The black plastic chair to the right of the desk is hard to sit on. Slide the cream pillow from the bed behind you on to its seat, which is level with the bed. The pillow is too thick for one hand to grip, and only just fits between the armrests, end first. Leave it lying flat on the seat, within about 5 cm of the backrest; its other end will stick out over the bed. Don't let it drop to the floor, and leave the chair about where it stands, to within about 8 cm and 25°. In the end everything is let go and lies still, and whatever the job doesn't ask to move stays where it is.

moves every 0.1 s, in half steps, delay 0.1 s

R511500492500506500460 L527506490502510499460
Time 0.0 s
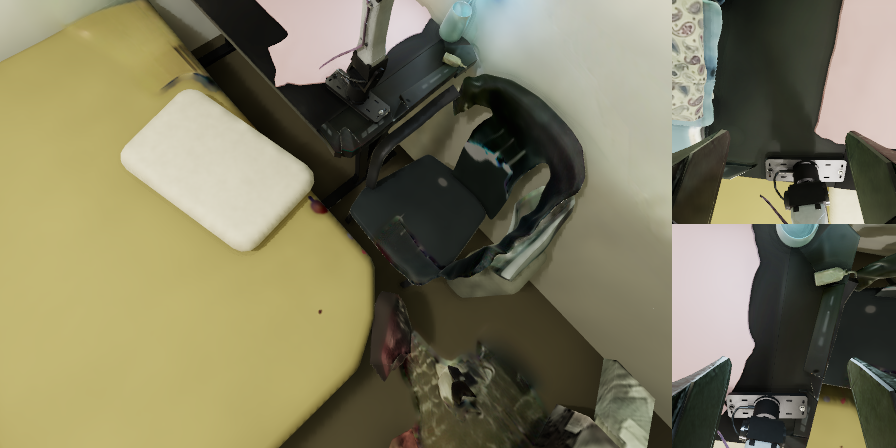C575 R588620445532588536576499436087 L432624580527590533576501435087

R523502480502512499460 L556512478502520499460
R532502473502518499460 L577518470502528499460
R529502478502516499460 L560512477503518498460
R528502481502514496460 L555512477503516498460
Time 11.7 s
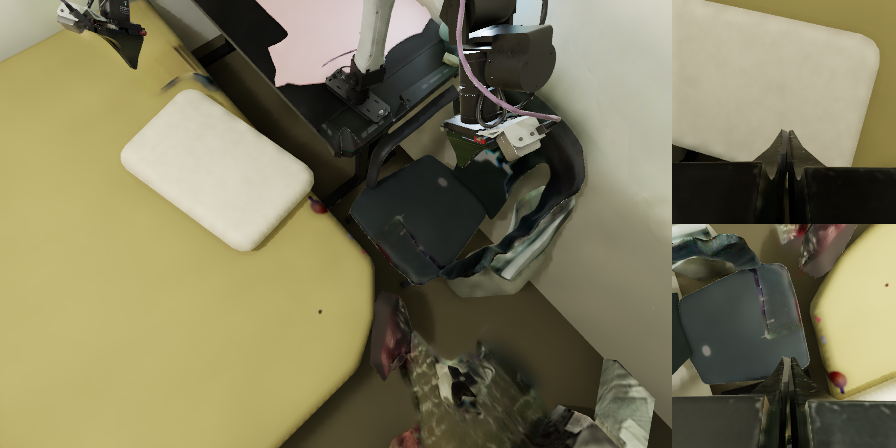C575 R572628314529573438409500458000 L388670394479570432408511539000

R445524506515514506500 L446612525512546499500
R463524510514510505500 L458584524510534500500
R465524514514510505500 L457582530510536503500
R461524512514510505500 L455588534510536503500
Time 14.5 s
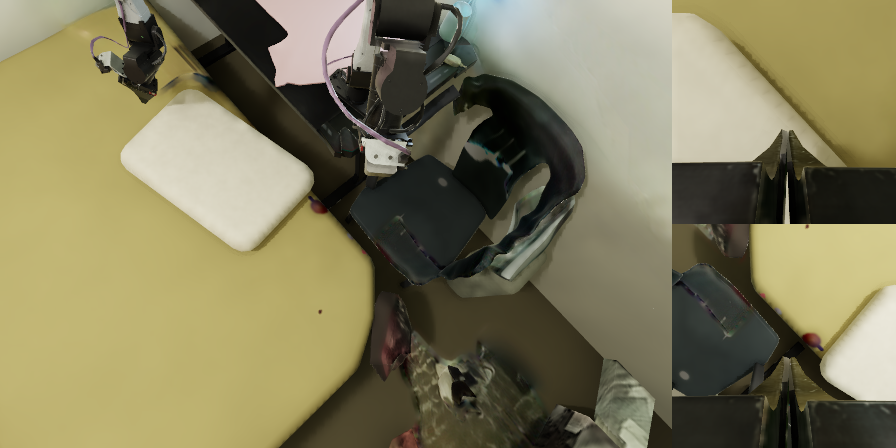C575 R528632311497579439400500505000 L358736419432570478480511597000

R492520526514504499500 L482530576516516511500
R494520525514502499500 L482530576516514511500
R494520525513504498500 L482530576517514510500
R491520524513504498500 L485530576518514511500
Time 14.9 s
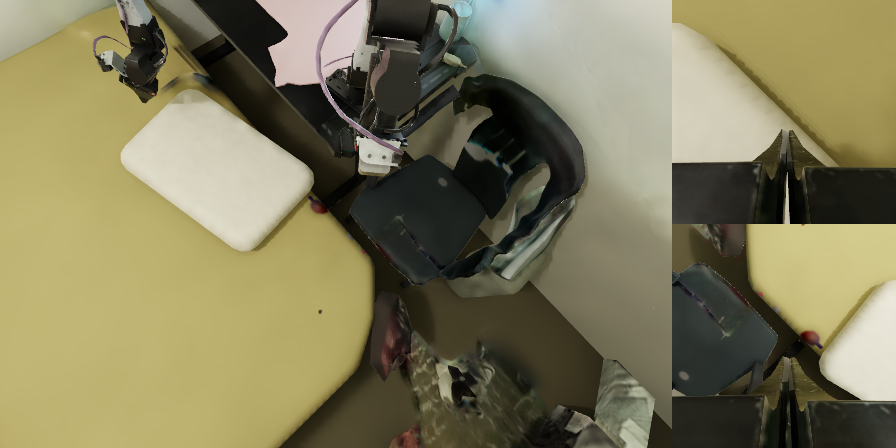C575 R526632311495579439400500507000 L357738421430569480484512598000

R495520524513502498500 L487526572518512511500
R500520523513500498500 L490522570518510511500
R504520522513500498500 L492520566519508508500
R504520522513500498500 L492518566519508508500
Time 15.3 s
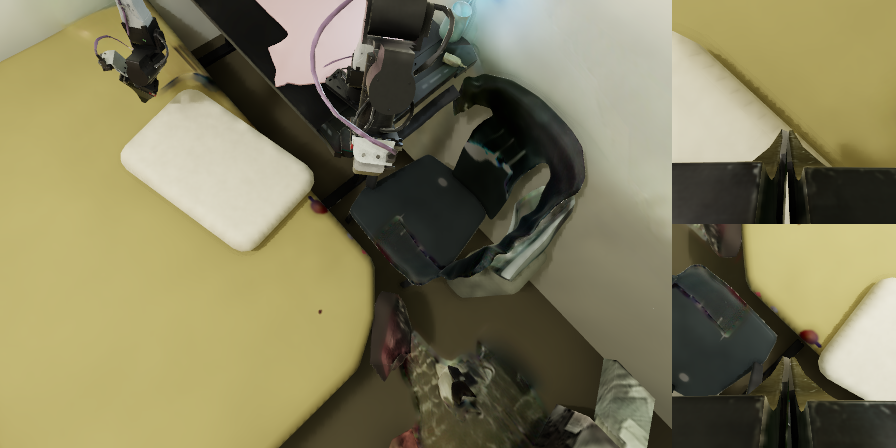C575 R525632311494579439400500509000 L356739422429568482487513598000

R504520522513500498500 L492518566519506508500
R504518522513498498500 L492520566522506509500
R504518519512498499500 L493516555518506507500
R504514512509500498500 L494508535512504506500
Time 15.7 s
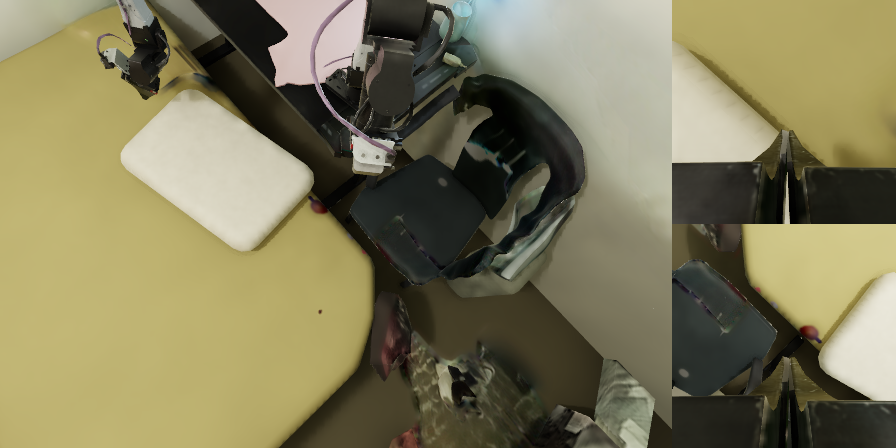C575 R525633313495581442400500509000 L355741427427567486489508599000

R503510508 L497502522508502504500
R504504502 L498500514507500502500
L502500509
L501502504
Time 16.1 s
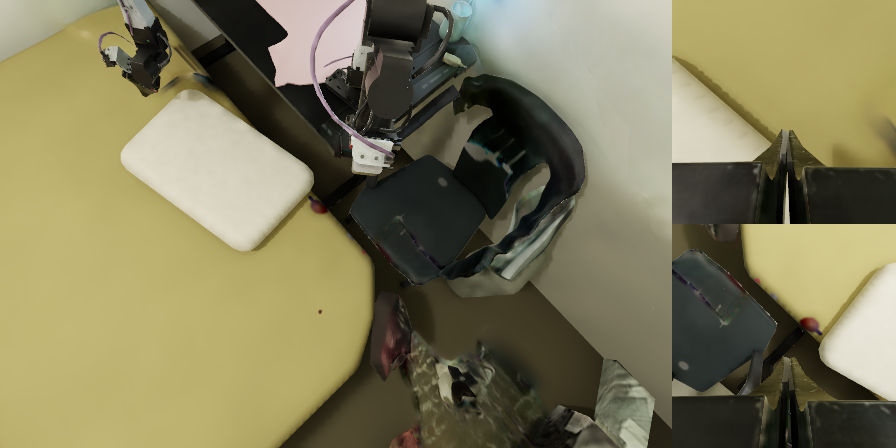C575 R525634315495583444400500509000 L354741430425566489490506599000

R502500496 L502502503
hold
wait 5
L502530499
L500560500
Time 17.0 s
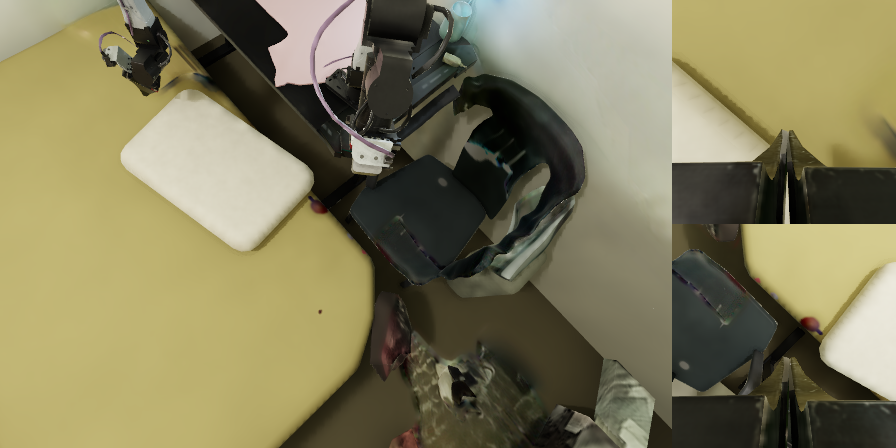C575 R525634315495583444400500509000 L354741431425566490490504599000

L500562497
L498562477493500500500
L495558454484500502500
L494546445481500502500
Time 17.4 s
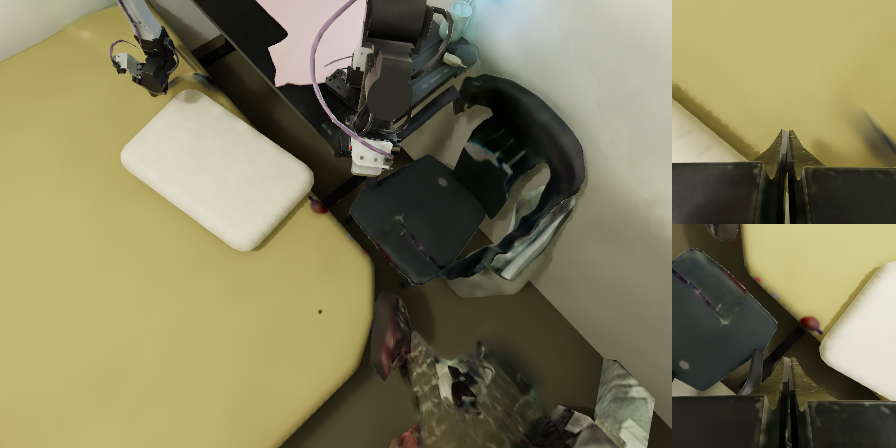C575 R525635314495583445400500509000 L355755436426567495490497599000

L503538430487494492500
L509526408489488486500
L511514407489488486500
L523508413499480478500
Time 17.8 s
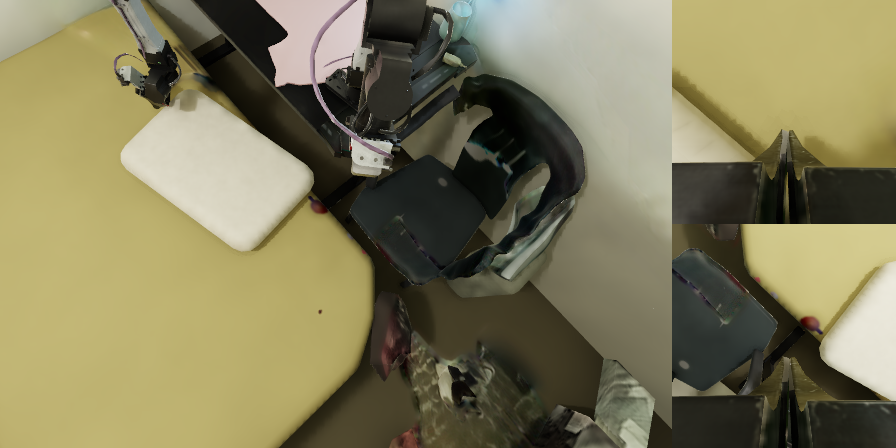C575 R525635314495583445400500509000 L355760428427568490488502599000

L533510428510470473500
L540512430516460471500
L546512428513452470500
L550514433511446472500
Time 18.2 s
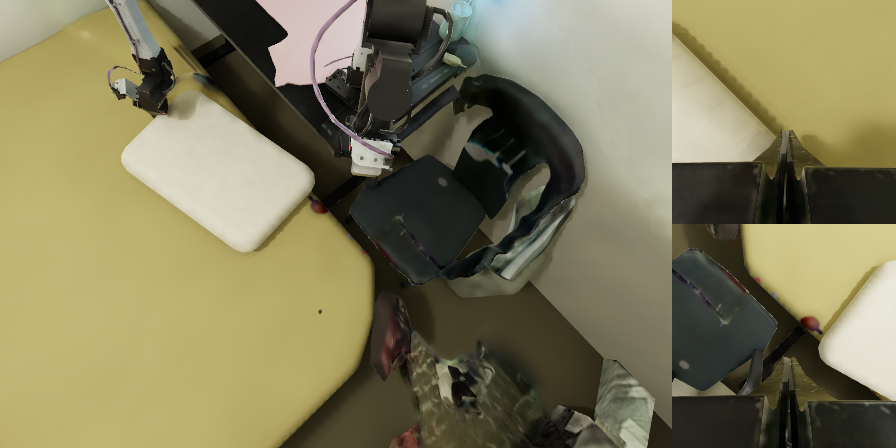C575 R525635314495583445400500509000 L356760419434574486478499598000

L553514438510442473500
L553514438508440477500
L555514437506438475500
L555512434502436476500
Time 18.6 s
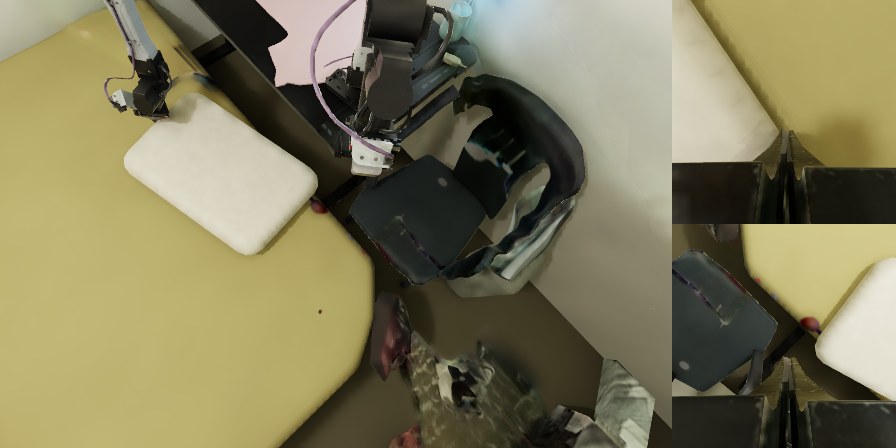C575 R525634314495583444400500509000 L359761414443580480457492590000

L559512431499436476500
L559510429498434477500
L558508424494434479500
L560504420490434480500
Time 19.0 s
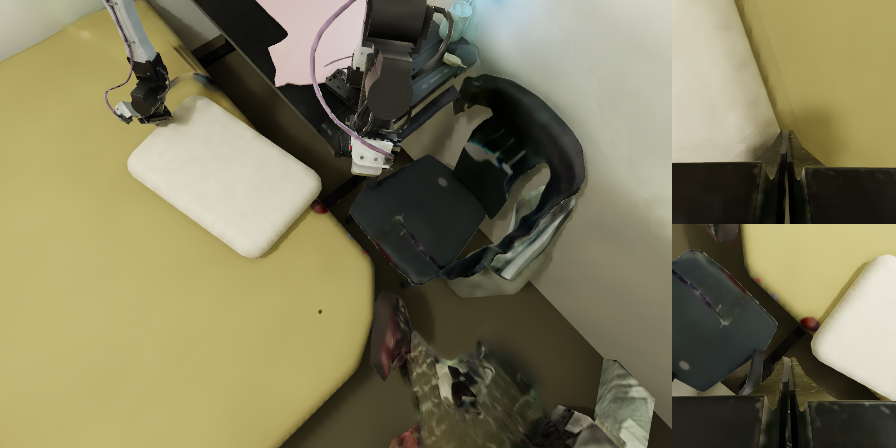C575 R525634314495583444400500509000 L362762410454585473436489576000

L560502420487434480500
L559498416481432482500
L561496412480432483500
L561492407475432486500
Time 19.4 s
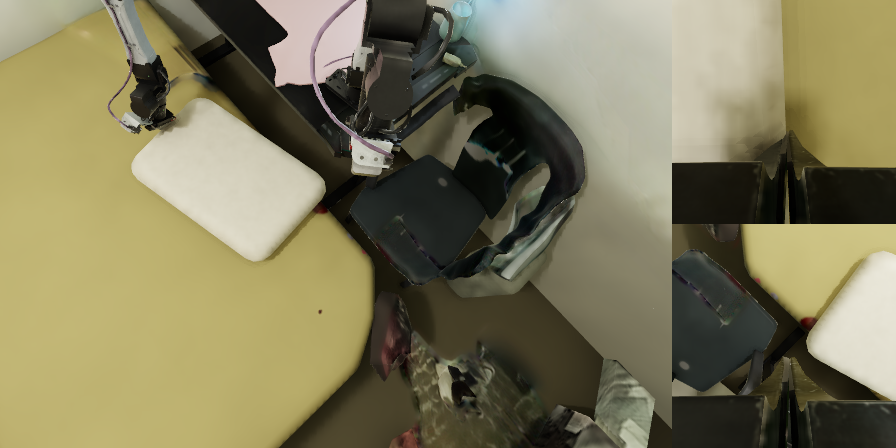C575 R525634314495583444400500509000 L366764407467588466418490556000

L561488402473434488500
L563484398468434491500
L569482391467432492500
L581478377464440495500
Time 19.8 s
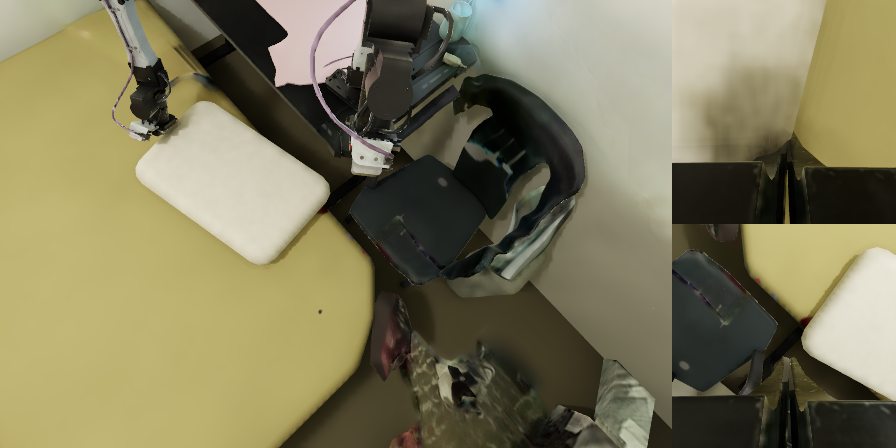C575 R525634314495583444400500509000 L370765402478588458406493534000

L592476366461450494500
L587472383464462492500
L579470401468468491500
L577470405468472491500
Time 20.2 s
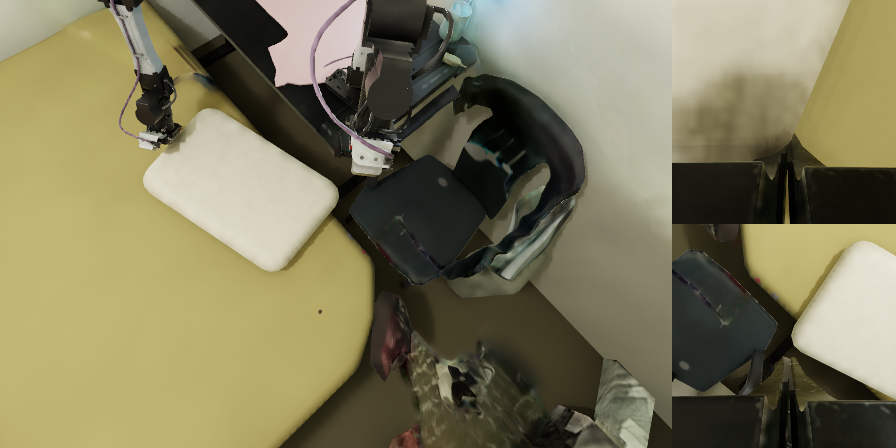C575 R525634314495583444400500509000 L377766391486584448402494517000

L573474398467476492500
L577472393466476491500
L575470407468476491500
L573468413468478491500
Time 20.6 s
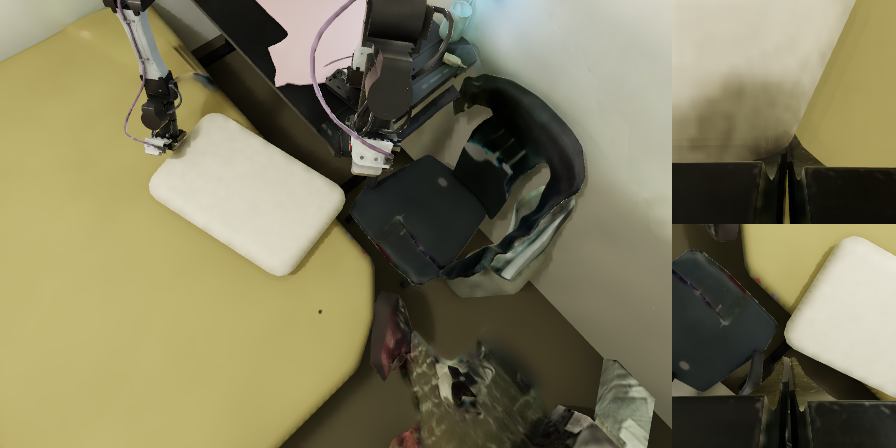C575 R525634314495583444400500509000 L380766385488582444401495514000

L569468419470478490500
L563470418470480490500
L566468421471480492500
L565466424471480492500
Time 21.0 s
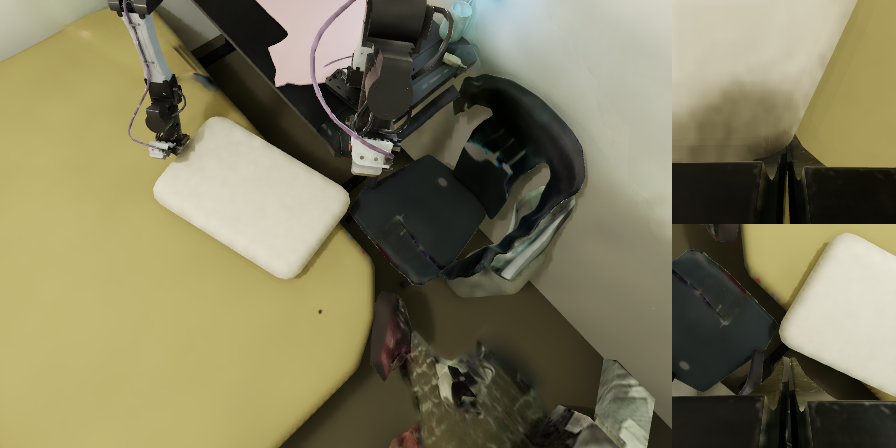C575 R525634314495583444400500509000 L383767381489579440401495511000

L565466427471480492500
L563466428471480492500
L562466429473480490500
L560466430473480490500
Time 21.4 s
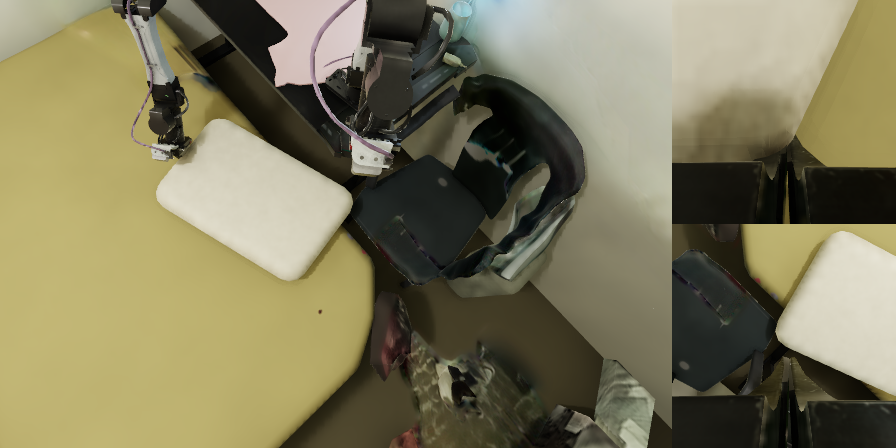C575 R525634314495583444400500509000 L385767378490578438401495510000

L559466436474482492500
L557466440476482491500
L555466444476482491500
L553466443476482491500
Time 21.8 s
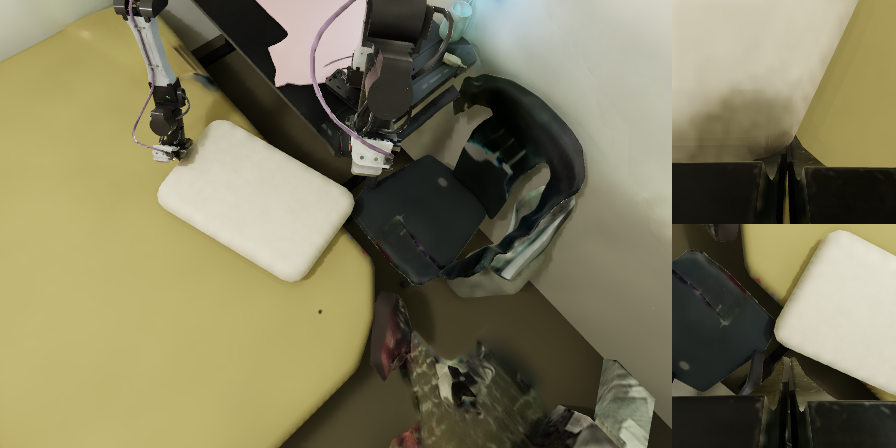C575 R525634314495583444400500509000 L386767377490577437401495509000

L553466443477482490500
L553466443477482490500
L549466449478484491500
L537470460482488493500
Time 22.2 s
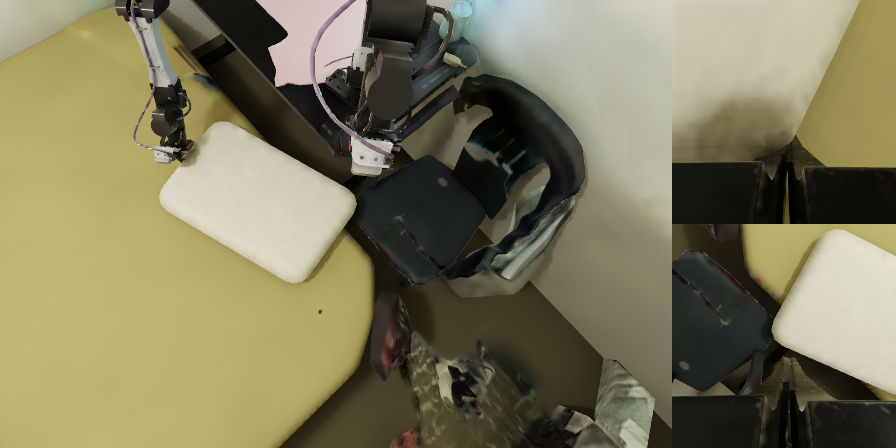C575 R525634314495583444400500509000 L389766374494575434400497506000

L521478472486492495500
L504484482492498499500
L491492492
L488496497
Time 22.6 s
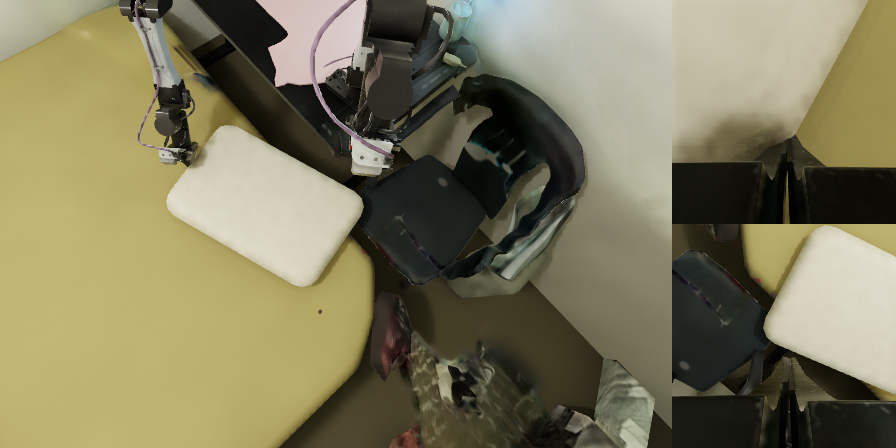C575 R525634314495583444400500509000 L394763370500571429400500501000

L489496498
L489498498
L490498500
L490500500
L490500500
L490498500
L490500500
L491500502
L494500502
L497500502
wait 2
L497500502
R498506494 L488484527507502500500
R496510488503500500500 L479468548514504499500
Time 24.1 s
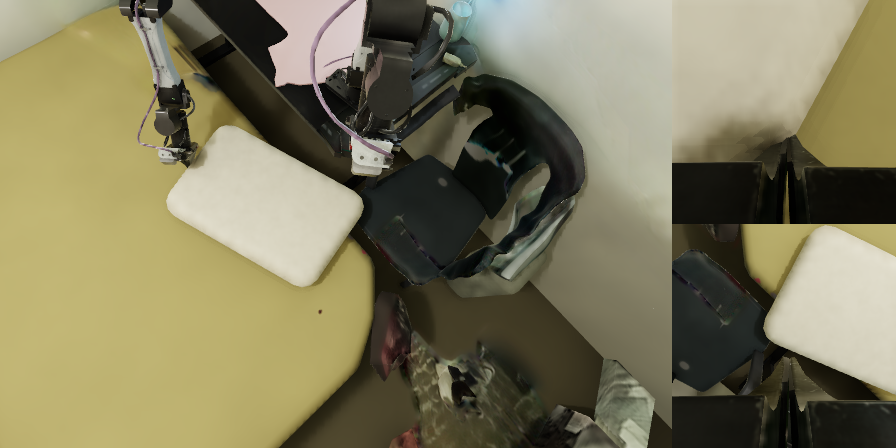C575 R525634314495583444400500509000 L394763370500570429400500501000

R496516481504500502500 L471454572522506499500
R497514482 L472444543514506499500
R495512484504500502500 L496432535516500498500
R491510482 L520438547522494499500
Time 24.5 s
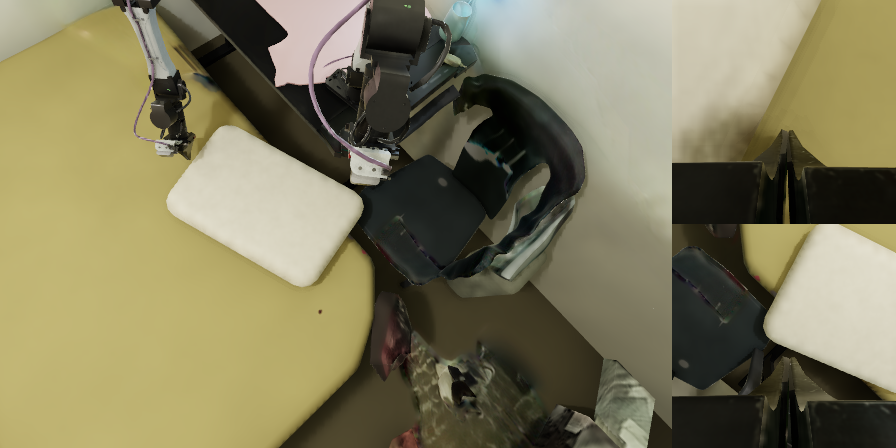C575 R525637312495584447400500509000 L391760378498576435400500503000

R490512480502502503500 L540450577533490498500
R490522477505502504500 L553456585537478500500
R488524474505502504500 L571458585540464500500
R484526469505502506500 L574464582538454501500
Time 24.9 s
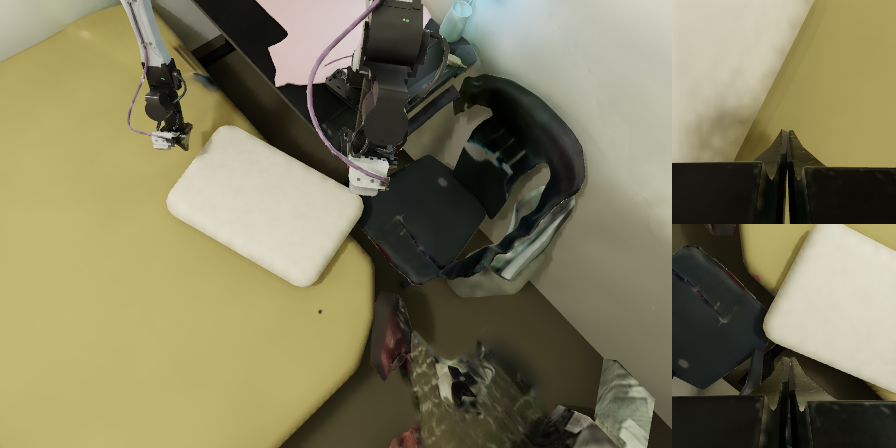C575 R525640309495586449400500509000 L395751384501582443400499498000

R484526469505502506500 L571470582536446501500
R482526469505504506500 L564480582533442500500
R480526470506504508500 L561486582530440500500
R478528474506504508500 L566488578529440498500
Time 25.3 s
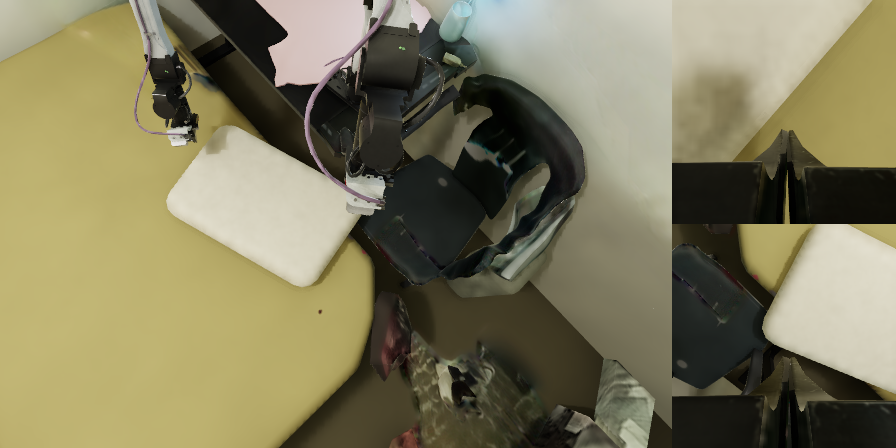C575 R524644304495588452400500510000 L403748390511588454404498474000

R476530475506504508500 L572486576529438496500
R478530477506504508500 L575484574525436494500
R476530475504504509500 L575478567521436492500
R474530475504504509500 L572474556517436490500
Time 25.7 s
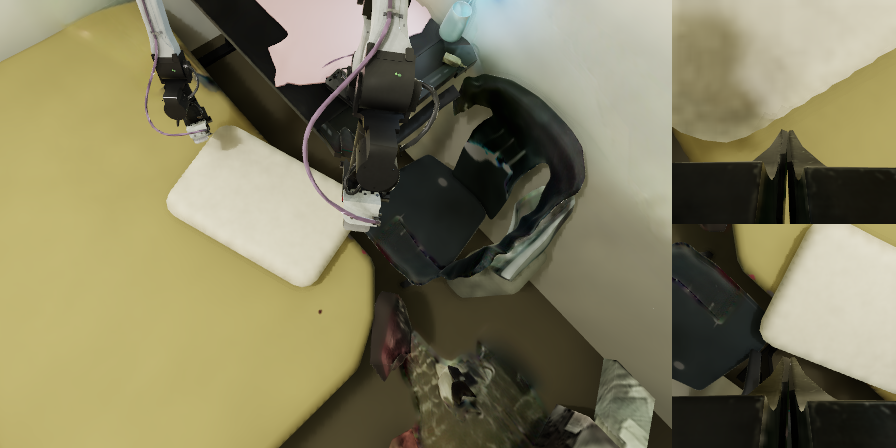C575 R523649301494589455401499510000 L410749398520592466413502451000

R475532476507504510500 L571470552515438486500
R472534476507504510500 L571468549512438483500
R473534478507502510500 L573470551513438480500
R473536480507502510500 L575472557514438479500
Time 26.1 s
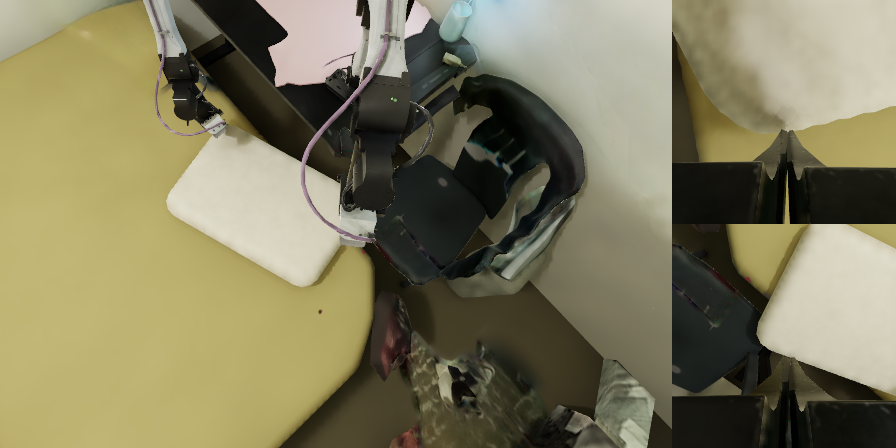C575 R522654297493591459401497511000 L419749402533592478432507427000

R473536480507502510500 L577474560518438477500
R474536482507502510500 L586490568520440473500
R474538482507502510500 L590506577523440470500
R474534485507502510500 L586542585526452475500
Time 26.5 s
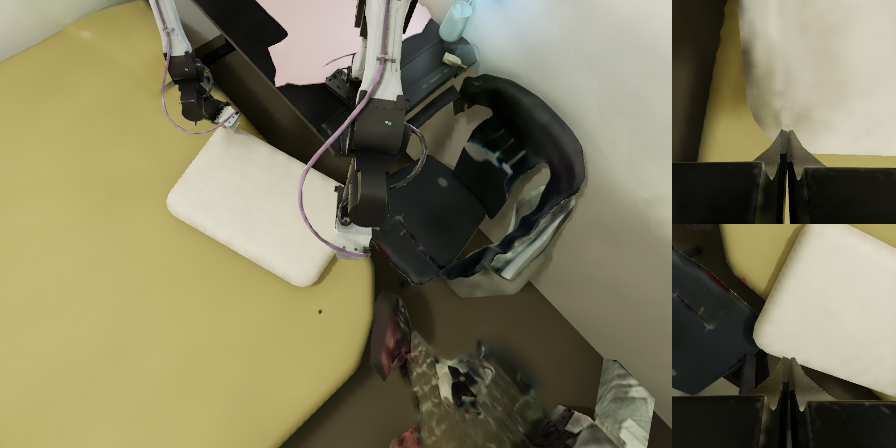C575 R521660294492592461401496511000 L430744402546588487456510411000

R473532488507502510500 L576574595530462480500
R474528489507502510500 L560584597532474486500
R476530491507502510500 L531584574528488491500
R474534489507502510500 L505580544521500494500
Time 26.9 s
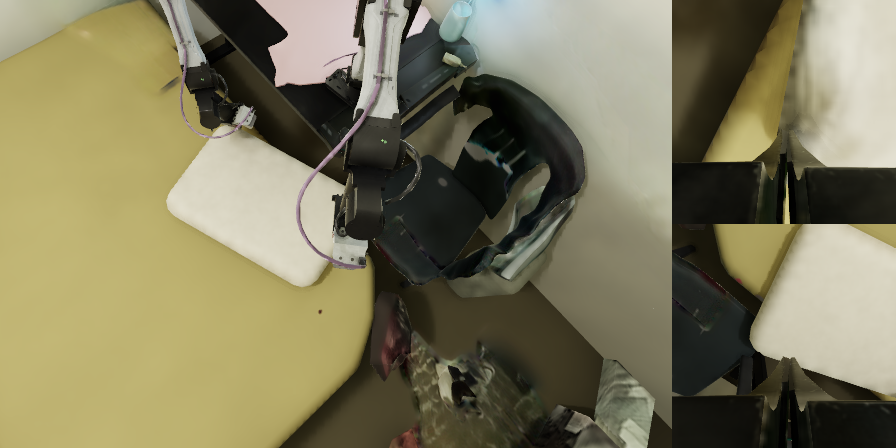C575 R520663291491593463401495511000 L438754408551586498469516406000

R477530492507502510500 L496556531516502495500
R475532494509502508500 L476536515513518500500
R474534492509502508500 L455520494508532507500
R474540492509502508500 L440516480504546512500
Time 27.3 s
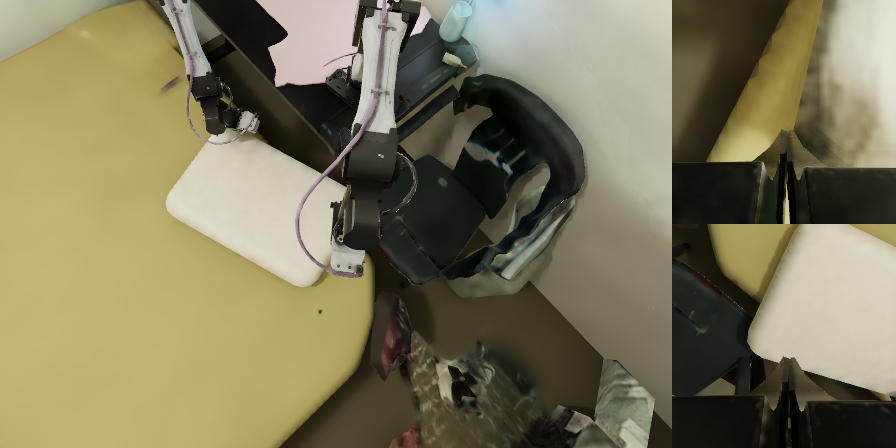C575 R519668289490593466401493512000 L439761408552585499467519408000

R474544492510502510500 L428518474502554516500
R475546494512500509500 L426516478503558518500
R474546492510500510500 L432512479503560518500
R475544494510500510500 L436504475501560514500
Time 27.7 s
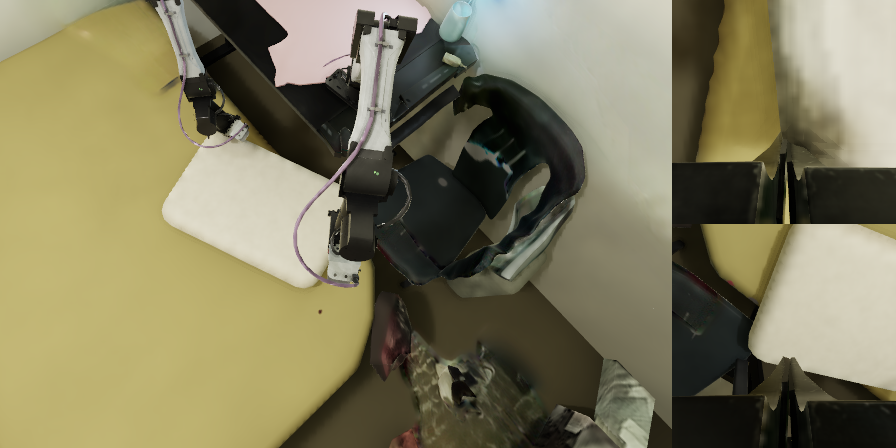C575 R518673287489594469401492512000 L431763403545588486447514417000

R474546495510502510500 L438500471500562513500
R474546495510502510500 L436496465496564511500
R472546496512502509500 L434492459493564508500
R473546498512502509500 L432492456489564506500
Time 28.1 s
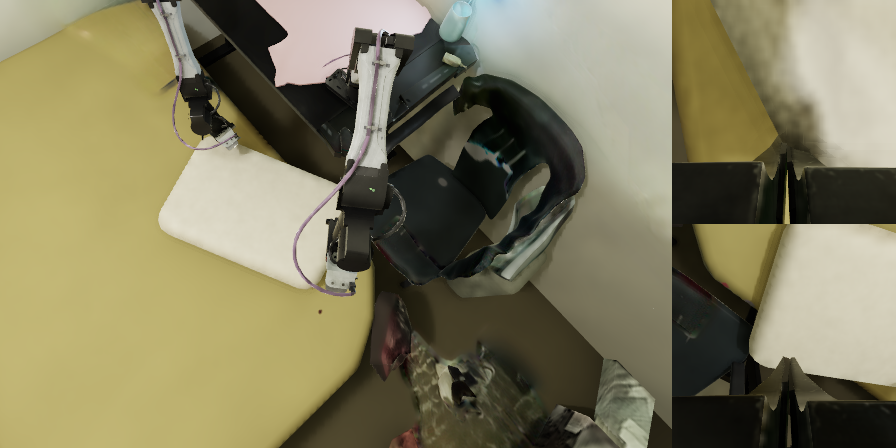C575 R516680285487595472401490512000 L423764397534590472424509436000

R473546500512500509500 L431490451486564505500
R474548502512500509500 L436490451484564502500
R475548504512500509500 L439492451484564499500
R474550502512500509500 L441494451482562496500
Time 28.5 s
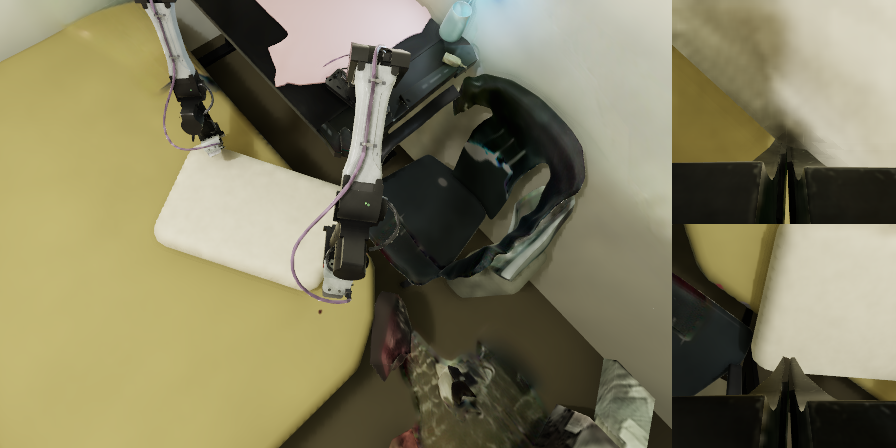C575 R515686283487596475401489512000 L416763389522588457409503459000

R475550504512500509500 L440498450480560497500
R474550505512502509500 L437502439474556495500
R475548506513502510500 L436508431469552496500
R476536508512500509500 L451512447475538496500
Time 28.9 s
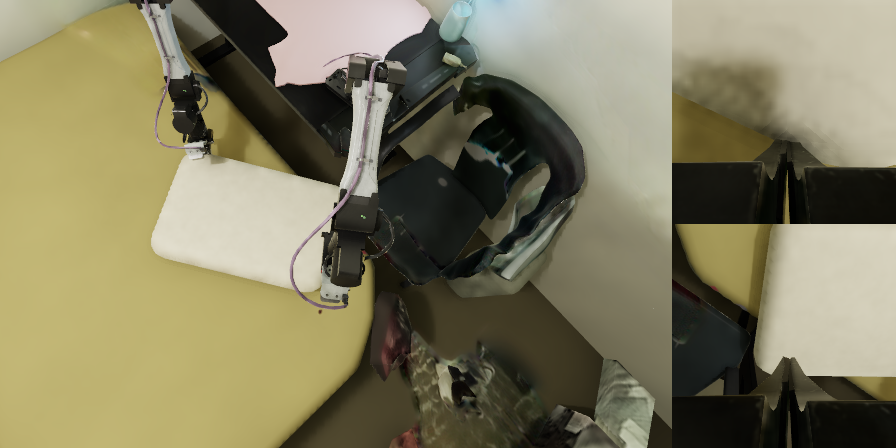C575 R514692282486596478401488512000 L409762380511582443402501482000

R477536510512500509500 L450508440472530496500
R478536511512500509500 L453502430468522497500
R478534511510500507500 L457500430468518497500
R477540512512500509500 L455498424466516498500
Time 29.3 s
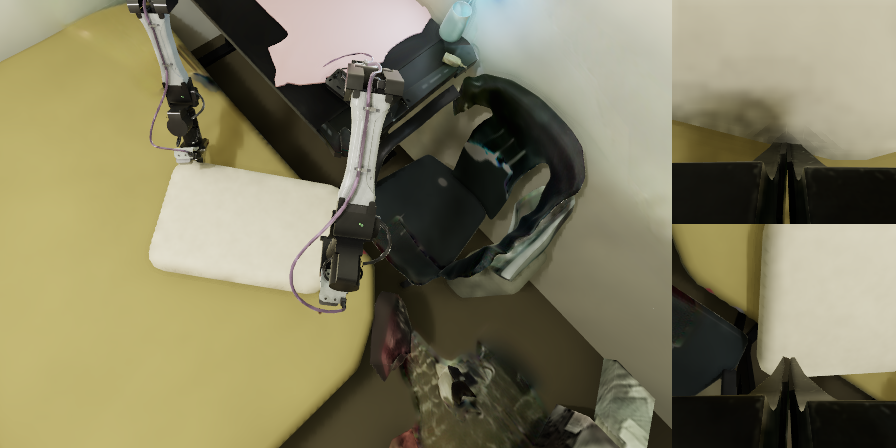C575 R513695282485597479401487511000 L404763372506574433400501492000

R478540514512500509500 L458498427466514498500
R477538512512500509500 L463498428468512497500
R478530514510500507500 L472498453478508497500
R478526514510500507500 L478498461480508497500
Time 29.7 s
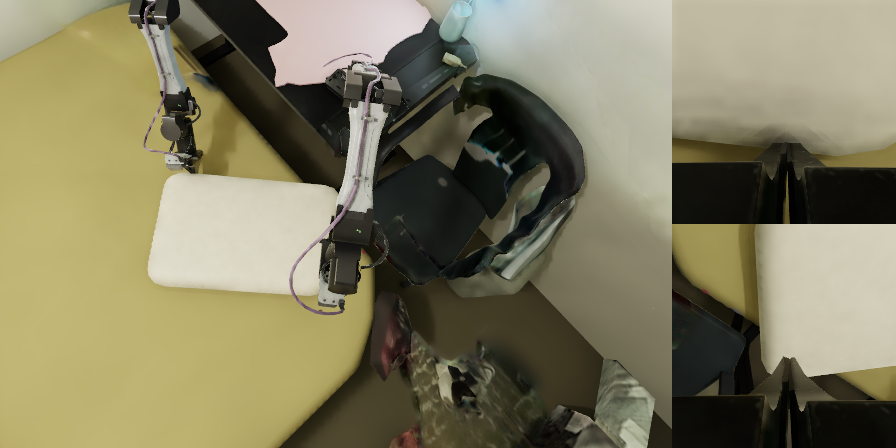C575 R513699281484597481402486511000 L398763361503564423400500496000

R481524514510500507500 L482498466483506498500
R481526514510500507500 L482498463482506499500
R480528517510500507500 L482498469483506498500
R482526519510500507500 L482498473486506498500
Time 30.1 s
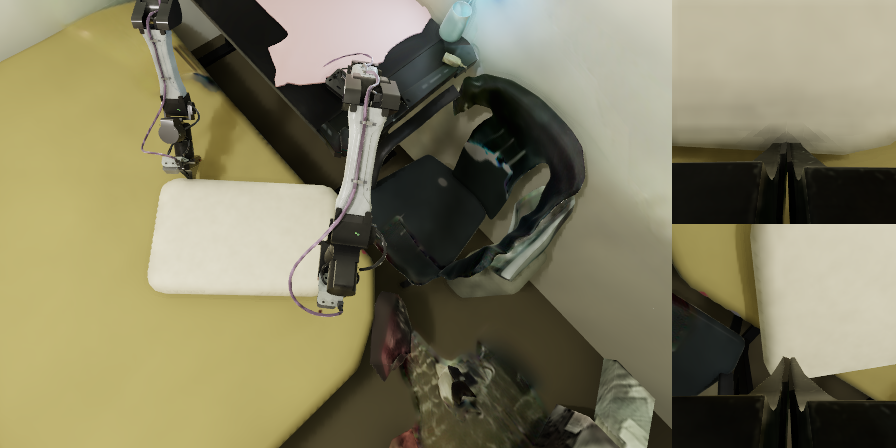C575 R512701281484597481402486511000 L397763356502558419400500498000

R482524519510500507500 L485498476488506497500
R482526519510500507500 L485498476488506497500
R481526522512500506500 L484500479489506498500
R481526522513500508500 L484502482490504497500
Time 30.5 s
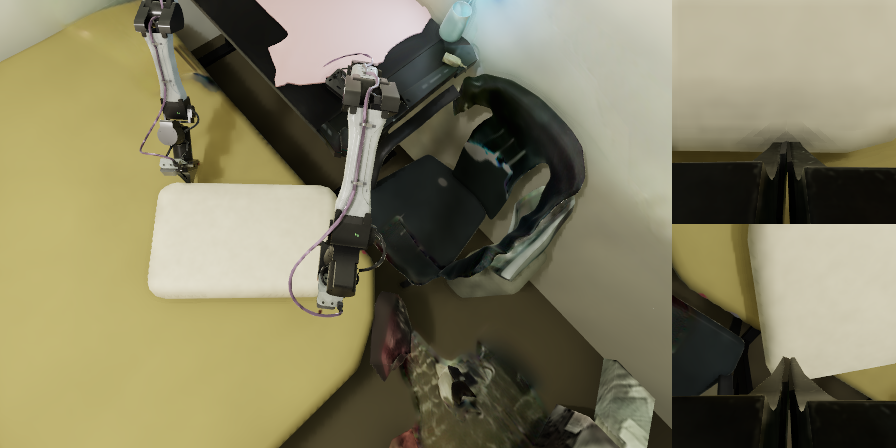C575 R512702281484597481402486511000 L395763352501552415400499499000

R481524522512500506500 L487504490495504496500
R483520520510500507500 L490506497
R483518520510500507500 L491508502
R483516520510500507500 L492508503
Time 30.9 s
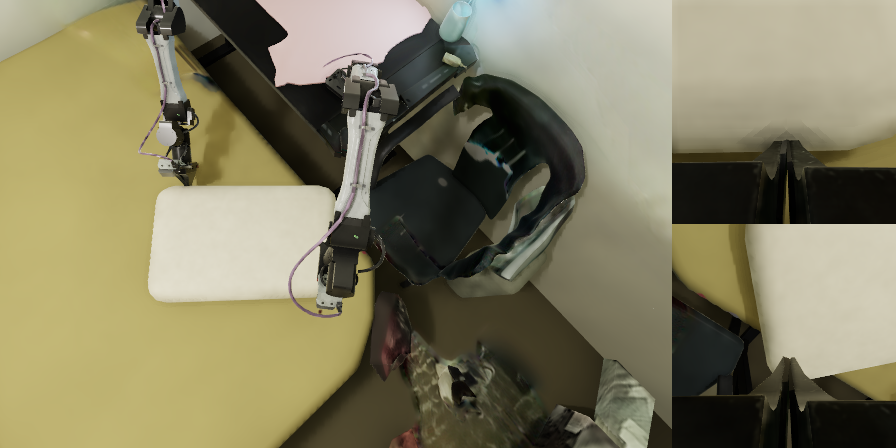C575 R512703281484597482402486511000 L395762350500550413400499499000

R483516520510500507500 L492508503
R486516521511500504500 L492508503
R490512517510500503500 L492508503
R495508514507500502500 L494508505
